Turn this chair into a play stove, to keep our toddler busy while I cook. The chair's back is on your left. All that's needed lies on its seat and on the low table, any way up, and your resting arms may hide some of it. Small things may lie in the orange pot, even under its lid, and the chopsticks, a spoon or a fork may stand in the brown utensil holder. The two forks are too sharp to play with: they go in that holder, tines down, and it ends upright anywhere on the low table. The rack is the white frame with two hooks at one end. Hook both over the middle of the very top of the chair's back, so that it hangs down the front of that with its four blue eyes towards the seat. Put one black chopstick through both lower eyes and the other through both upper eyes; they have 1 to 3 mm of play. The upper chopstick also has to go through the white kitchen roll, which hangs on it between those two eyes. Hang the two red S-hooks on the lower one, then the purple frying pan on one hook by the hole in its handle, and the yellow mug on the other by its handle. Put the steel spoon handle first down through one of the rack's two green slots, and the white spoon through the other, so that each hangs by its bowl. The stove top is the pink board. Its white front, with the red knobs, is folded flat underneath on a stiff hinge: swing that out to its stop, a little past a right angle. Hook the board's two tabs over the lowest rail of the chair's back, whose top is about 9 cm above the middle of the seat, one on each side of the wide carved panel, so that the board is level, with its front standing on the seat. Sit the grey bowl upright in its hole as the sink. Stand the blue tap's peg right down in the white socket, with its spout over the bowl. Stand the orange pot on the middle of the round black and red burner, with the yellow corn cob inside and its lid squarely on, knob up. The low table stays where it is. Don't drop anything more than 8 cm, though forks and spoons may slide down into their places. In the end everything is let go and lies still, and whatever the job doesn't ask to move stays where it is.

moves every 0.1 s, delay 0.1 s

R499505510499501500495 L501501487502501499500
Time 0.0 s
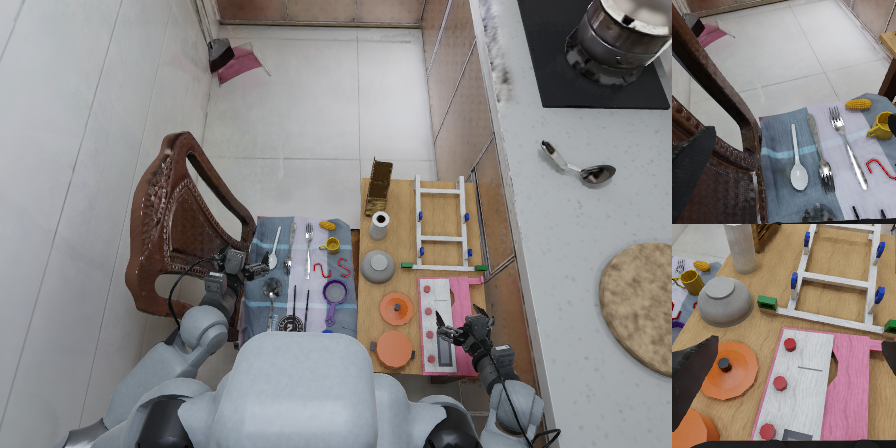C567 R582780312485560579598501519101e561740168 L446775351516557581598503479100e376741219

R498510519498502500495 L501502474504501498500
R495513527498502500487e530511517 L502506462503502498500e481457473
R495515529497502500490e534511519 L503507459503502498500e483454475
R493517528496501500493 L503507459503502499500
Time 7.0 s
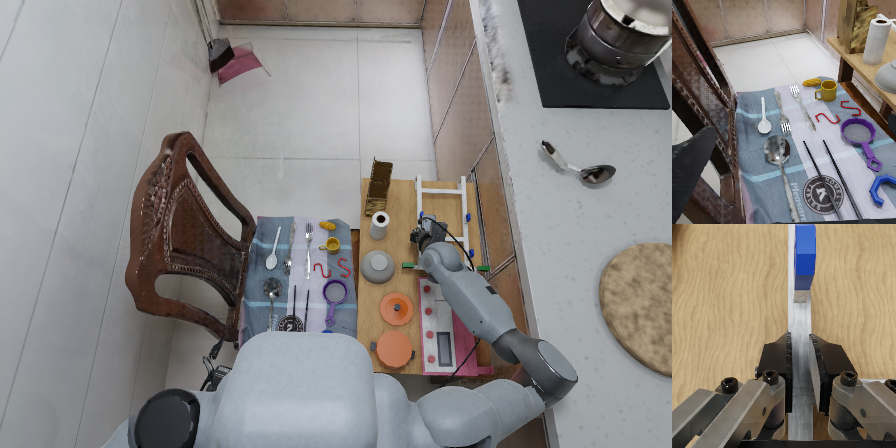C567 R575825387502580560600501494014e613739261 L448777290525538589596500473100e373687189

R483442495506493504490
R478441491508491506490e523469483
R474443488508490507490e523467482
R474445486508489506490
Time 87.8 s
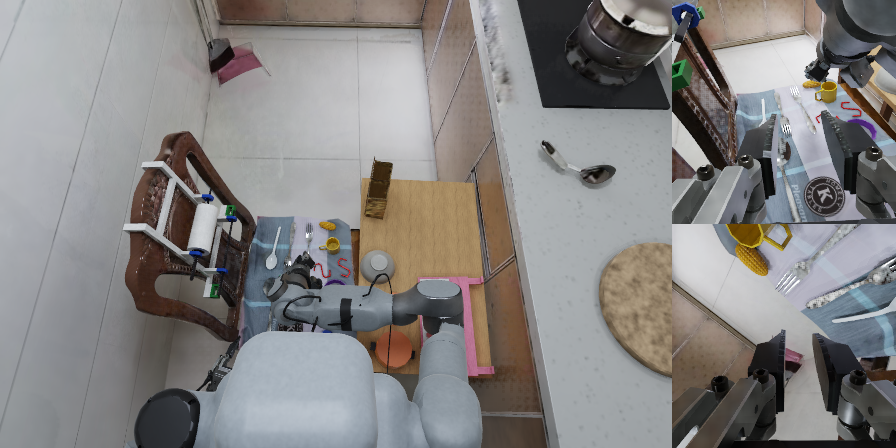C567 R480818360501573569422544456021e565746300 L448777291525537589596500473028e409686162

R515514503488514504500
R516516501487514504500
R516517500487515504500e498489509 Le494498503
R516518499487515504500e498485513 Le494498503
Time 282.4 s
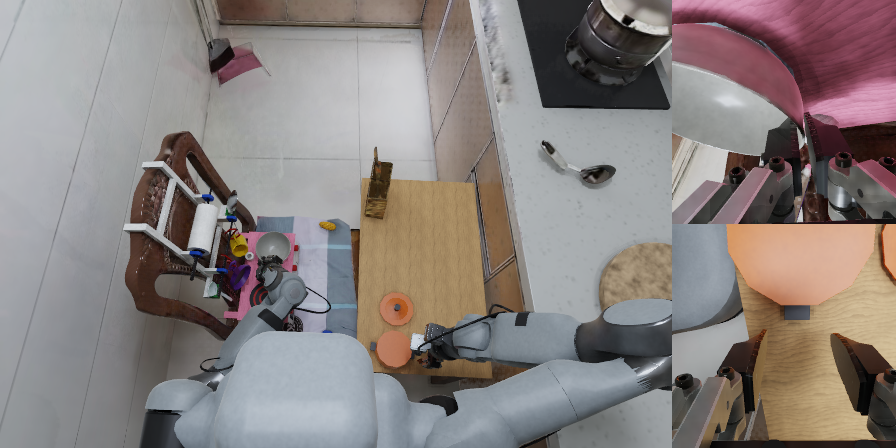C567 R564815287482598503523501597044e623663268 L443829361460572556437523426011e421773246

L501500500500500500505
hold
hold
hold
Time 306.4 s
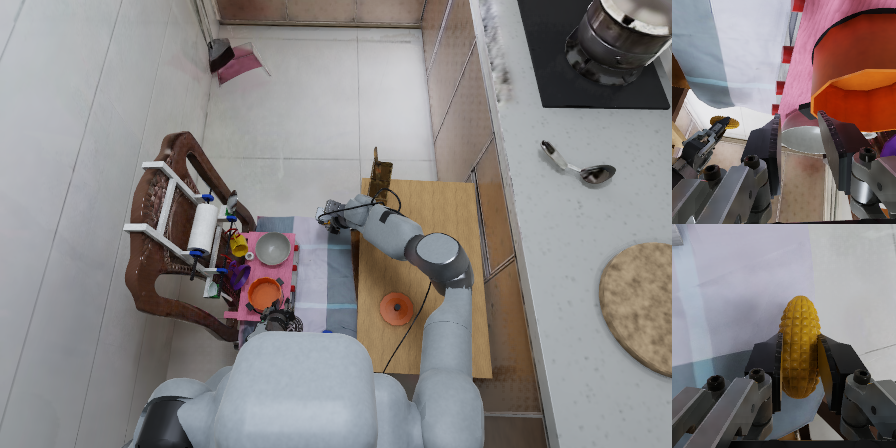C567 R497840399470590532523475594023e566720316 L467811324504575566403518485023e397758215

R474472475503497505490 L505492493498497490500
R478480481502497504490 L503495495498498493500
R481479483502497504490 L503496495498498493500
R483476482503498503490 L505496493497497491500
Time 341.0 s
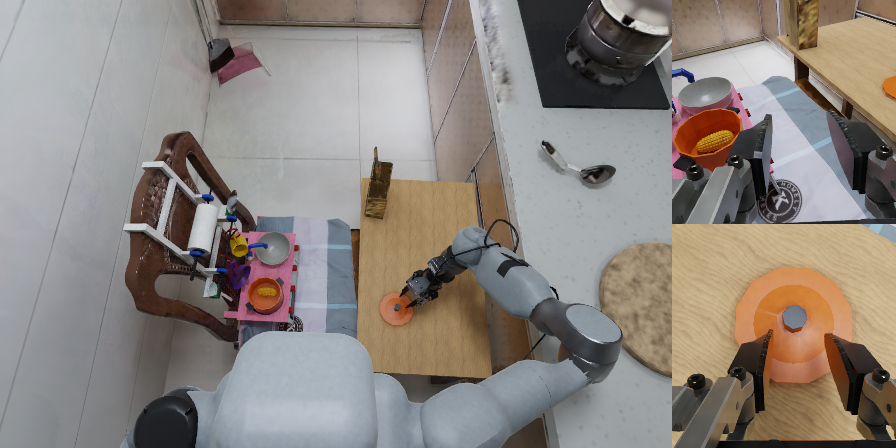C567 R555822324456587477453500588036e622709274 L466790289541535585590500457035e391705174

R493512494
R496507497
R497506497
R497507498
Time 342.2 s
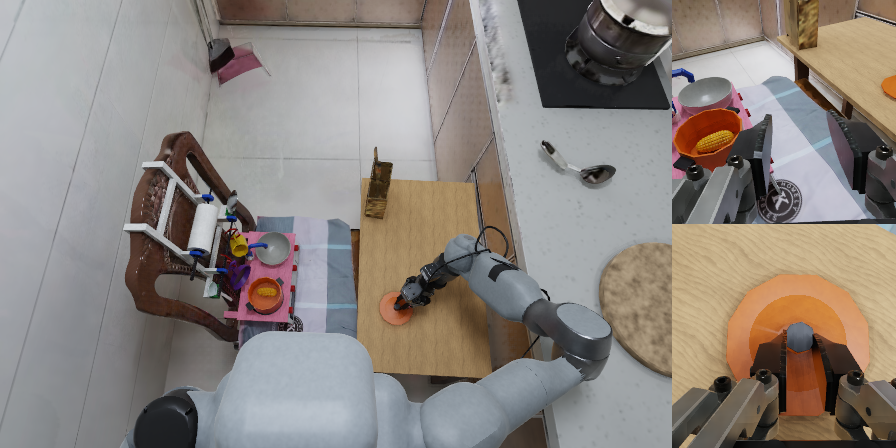C567 R551828322455586477454500589019e621712275 L466790289541535585590500457035e391705174

R499501498500500500482
R499501498500500500482
R499501498
R499501498
R500501499
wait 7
R500490499
R500480499
R488469503
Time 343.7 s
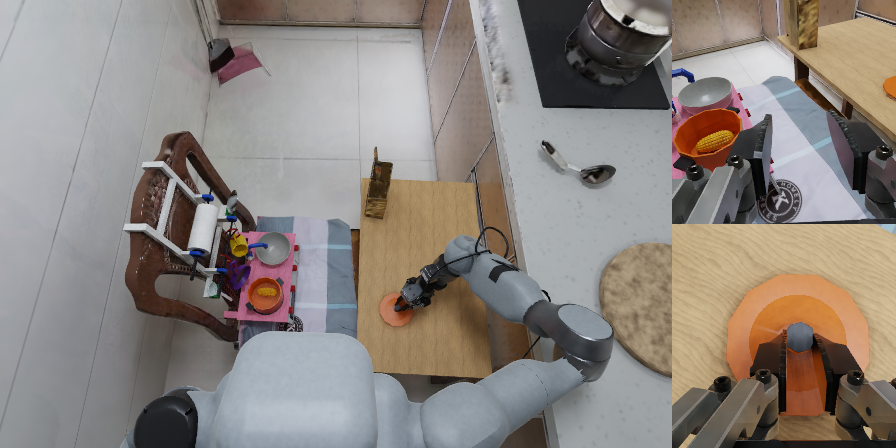C567 R551827321456586476454501589019e621712274 L466790289541535585590500457035e391705174

R474464507
R463473507
R461485507
R459491506e490513513
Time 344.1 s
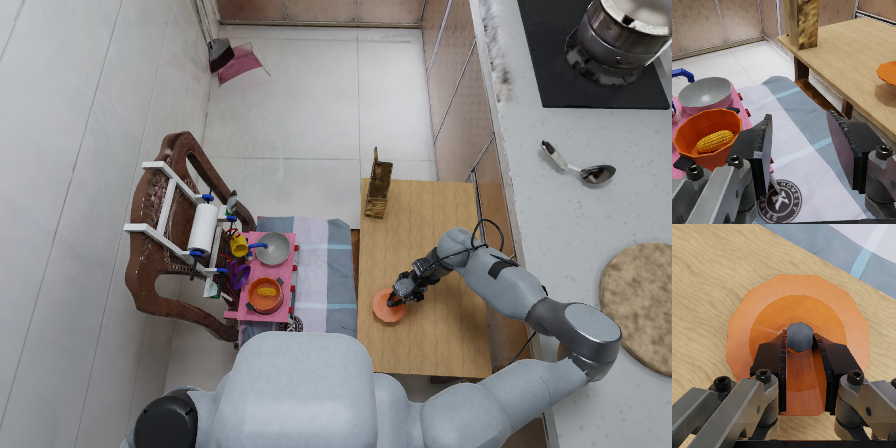C567 R543817322456587477454501589019e622710275 L466790289541535585590500457035e391705174

R474493505e493510507
R474493504
R469494504500501500490
R458491505
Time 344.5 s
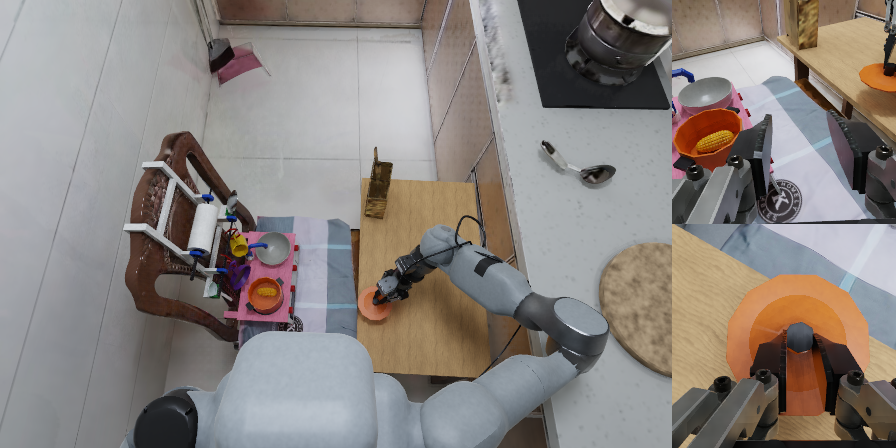C567 R532816323456587477455501589019e619713279 L466790289541535585590500457035e391705174

R473492505
R475493506
R470493507
R459491507e483515516
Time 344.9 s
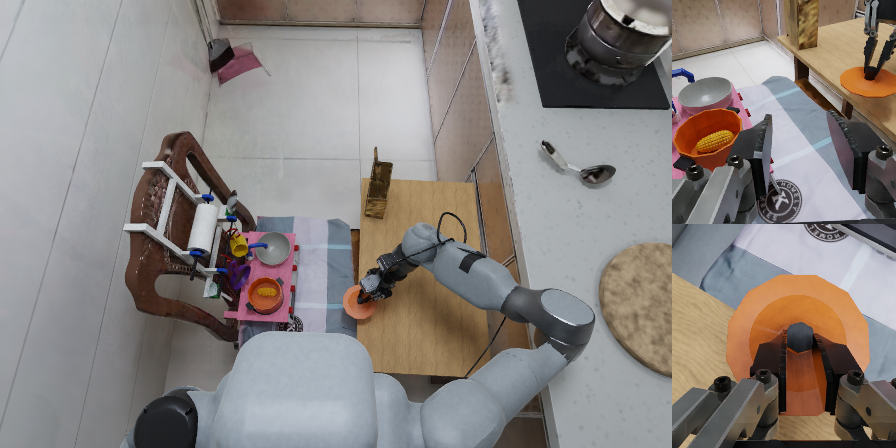C567 R520815324456587477455501589019e614715284 L466790289541535585590500457035e391705174

R474492505e489512508
R474493503
R470494505
R460492506
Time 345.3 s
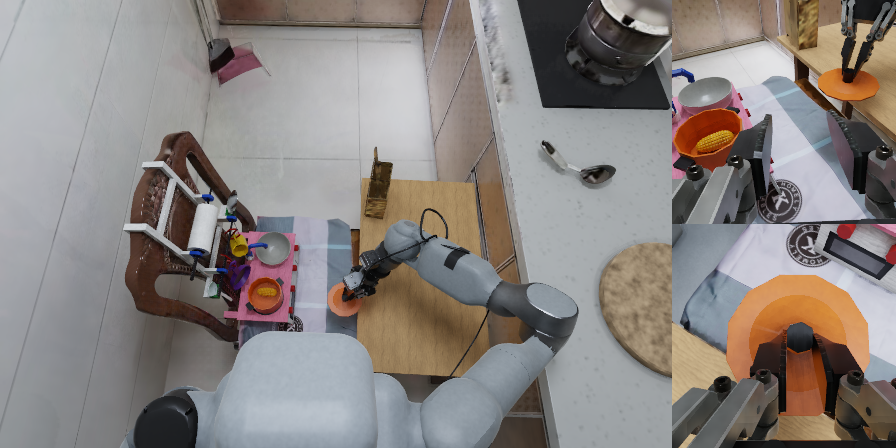C567 R509813325456587477455501589019e609719288 L466790289541535585590500457035e391705174

R476493506
R477493506500501500490
R470493508
R459491507e475513516
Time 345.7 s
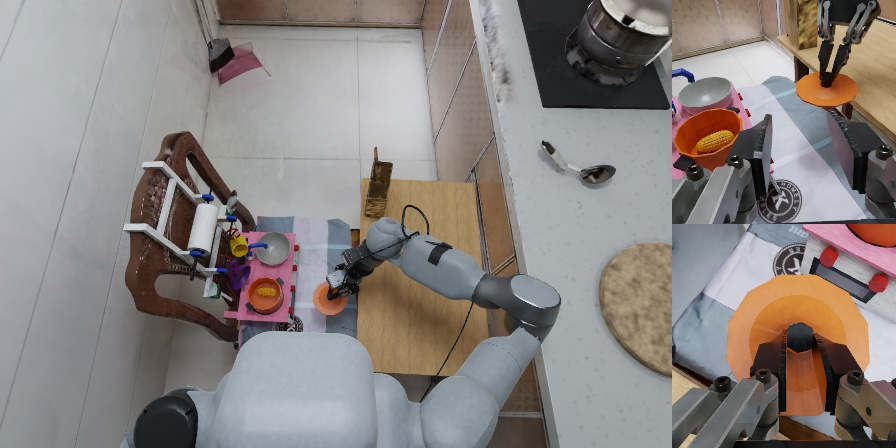C567 R498812326456587477455502589019e603722294 L466790289541535585590500457035e391705174

R475493506e485510508
R477495505
R471495506
R460492506
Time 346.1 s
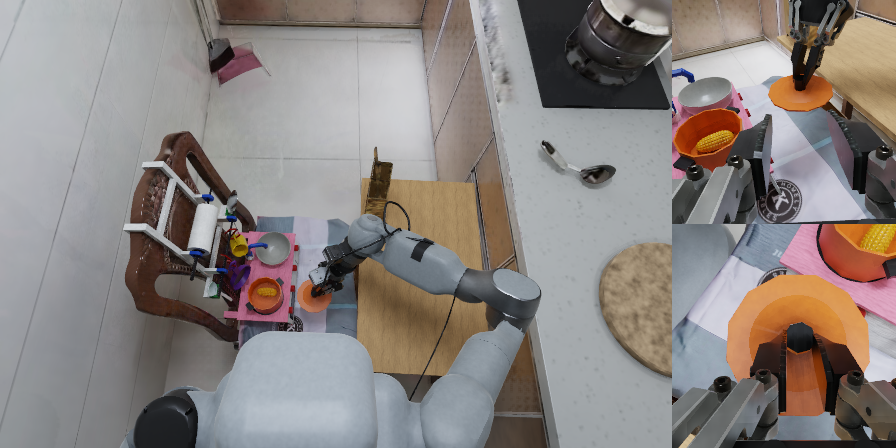C567 R486810328456587477455502590019e596726299 L466790289541535585590500457035e391705174

R476494506
R477495506
R470496507
R459493506501501501490
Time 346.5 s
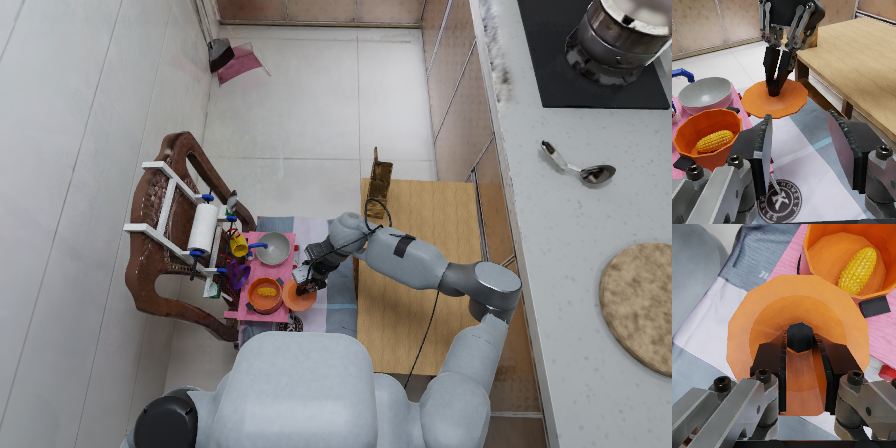C567 R475809329456587477455501589019e588728303 L466790289541535585590500457035e391705174

R476495505e483507506
R479496505e483507505
R475498504
R470496503
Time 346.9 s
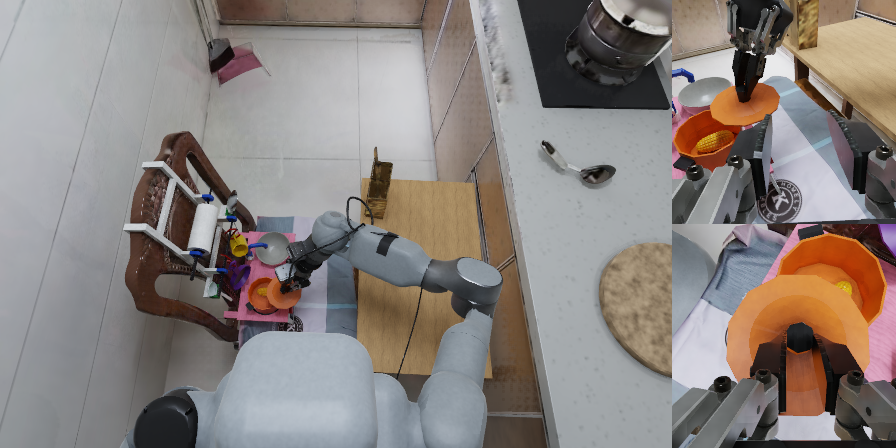C567 R464808330456587478456501590019e579730306 L466790289541535585590500457035e391705174

R477497505
R485498505
R487497504
R489497504
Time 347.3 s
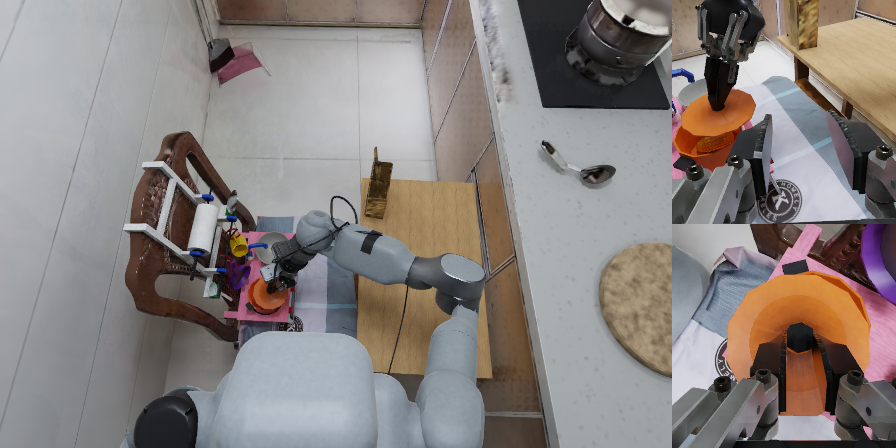C567 R456808330456587477456501590019e572731309 L466790289541535585590500457035e391705174

R489497504
R492497504
R493497504
R493497504
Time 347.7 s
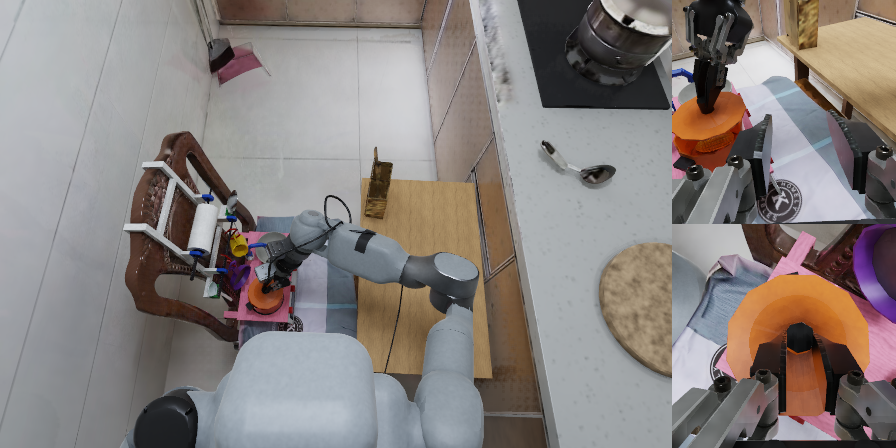C567 R452808330456587477456501590019e568732310 L466790289541535585590500457035e391705174

R492497504
R493497503
R495497503
R498498503e500493504
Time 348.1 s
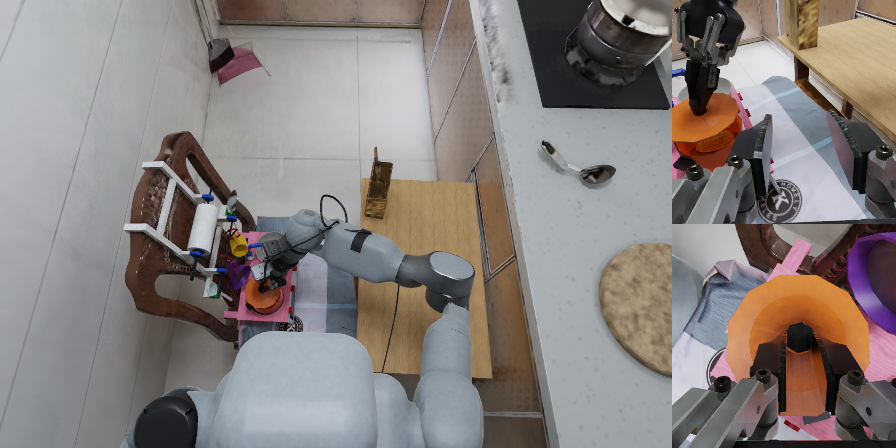C567 R450808330455587477456501590019e566732310 L466790289541535585590500457035e391705174

R499498503e501493504
R500498502
R499498502
R499498502
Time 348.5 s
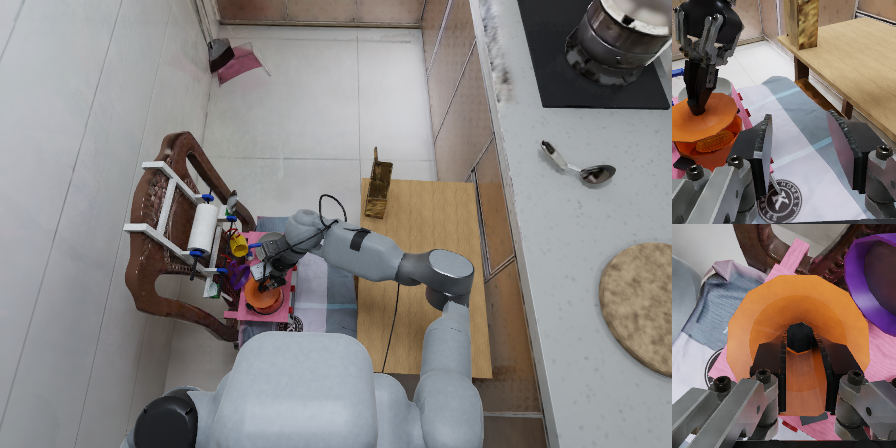C567 R450808331456587478456501590019e566730311 L466790289541535585590500457035e391705174

R499497502
R499497501
R499497501
R499498501
R499498500
R499498500
hold
R499498500
R499498500
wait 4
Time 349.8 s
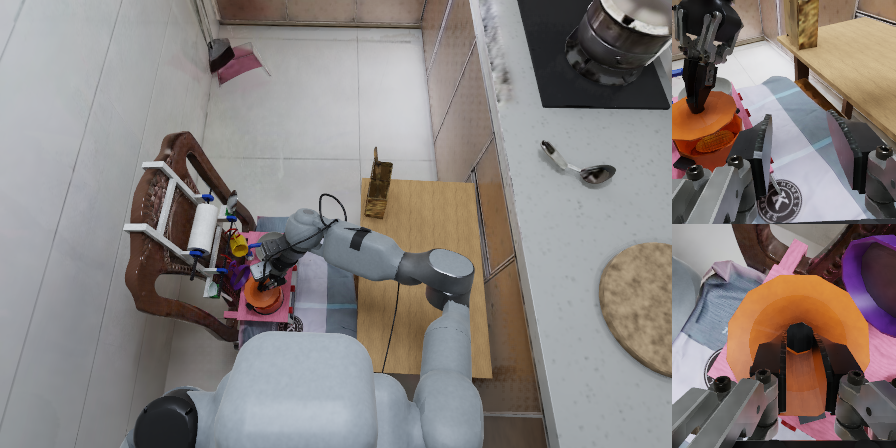C567 R449808331455587478456500590019e566730311 L466790289541535585590500457035e391705174

R500506500
R501511500501500500490
R502515500
R503514499501499500490
R502511500
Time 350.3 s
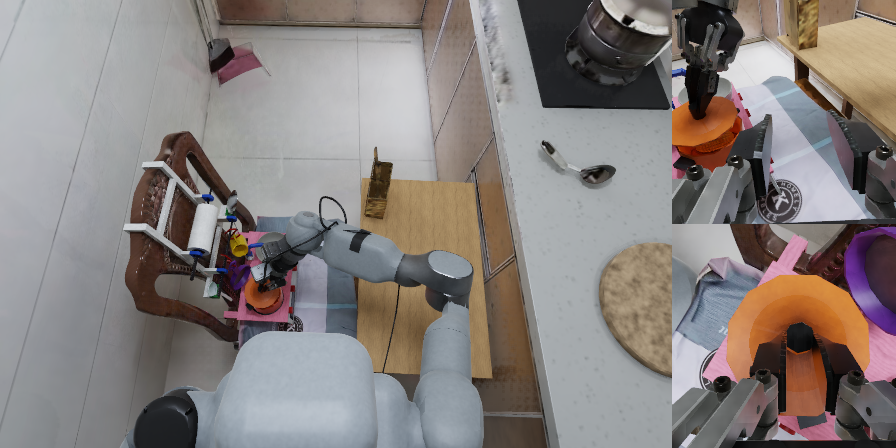C567 R449811331455587479456499590019e566731311 L466790289541535585590500457035e391705174

R502509500
R502509501
R501508500
R501508499
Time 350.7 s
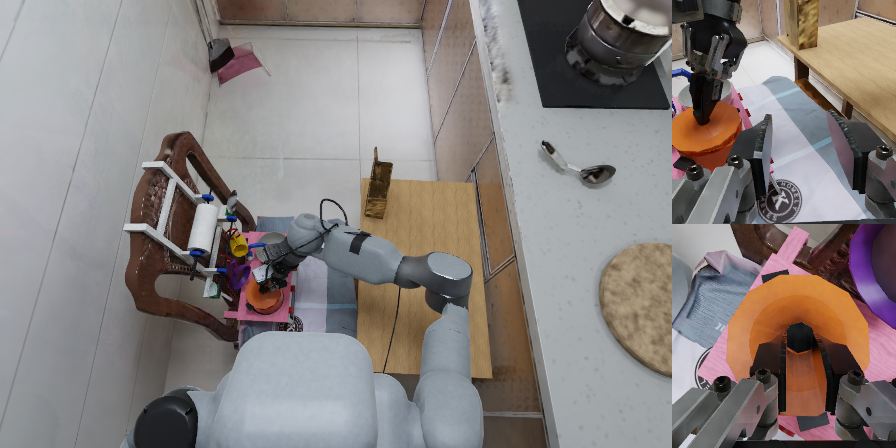C567 R450813331455587479456498590019e566732310 L466790289541535585590500457035e391705174

R501508500
R501506500
R501504500
R501502500
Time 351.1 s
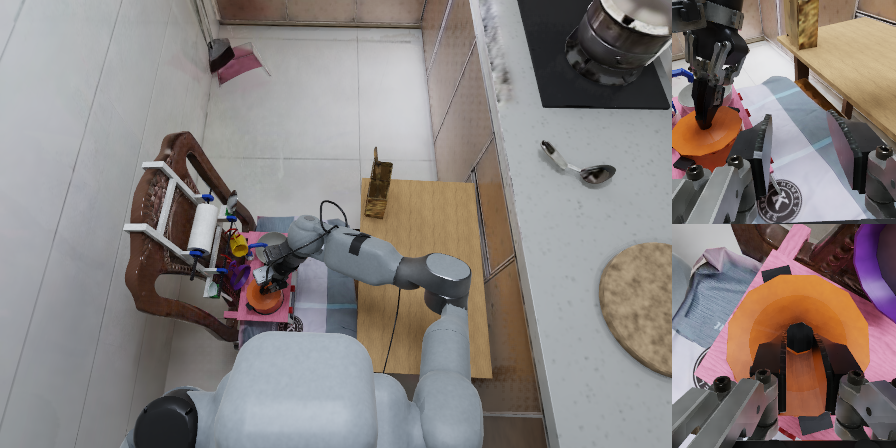C567 R450815331455587479456499590019e566733310 L466790289541535585590500457035e391705174

R501502500
R501502500
R501502500
R501502500
R500502500
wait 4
R501501500501500499520
R501501500501500499520
R500500500500500500517
R499498500500500501506
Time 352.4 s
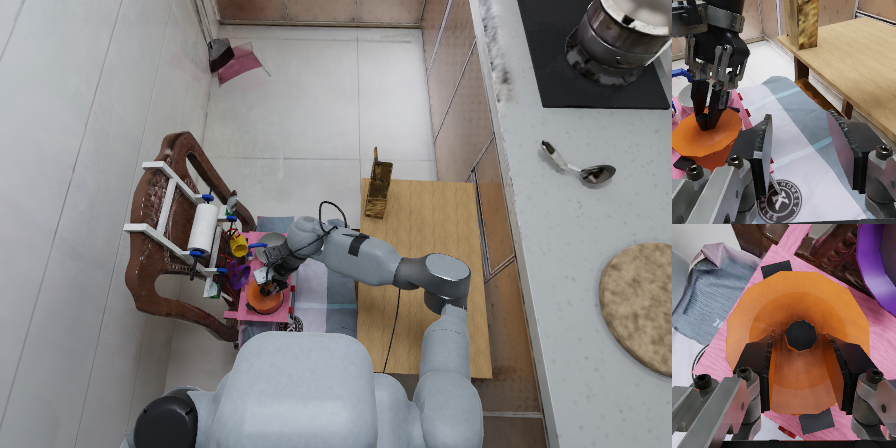C567 R450816331456587480456498590034e565733310 L466790289541535585590500457035e391705174

hold
hold
hold
hold
hold
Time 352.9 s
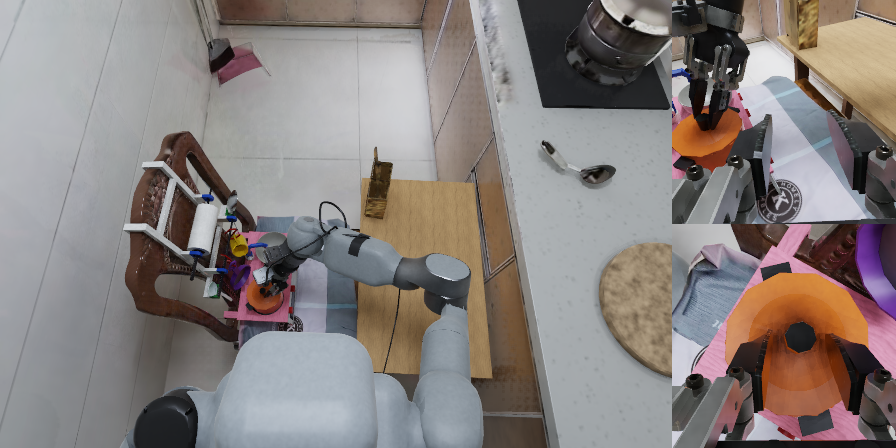C567 R450816331455587480456498590037e566733310 L466790289541535585590500457035e391705174

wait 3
R505490502
R511480504
R521471507
R528468507
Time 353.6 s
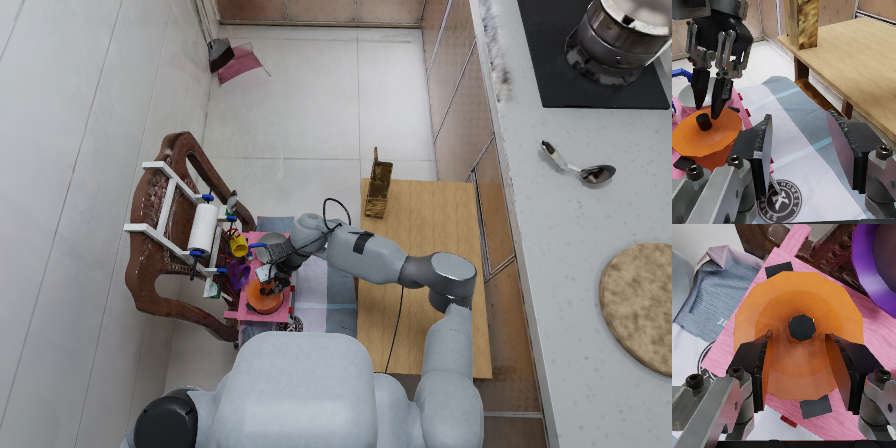C567 R453811332455587480456498590037e569731310 L466790289541535585590500457035e391705174

R534478504500500500508
R535488500500500500508
R536495496500499499506
R524496497
